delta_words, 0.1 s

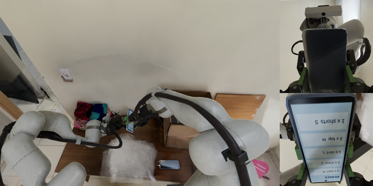R -86 828 485, -78 58 -24, 59 81 4, 64. L -89 828 524, 82 -58 -6, -58 -82 -4, 63. Camera 1273, -2 73 68, 100 3 0

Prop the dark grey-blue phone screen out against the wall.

R left 1 up 2 near 1 tipaway 0 close 40 L right 0 tipaway 0 open 27
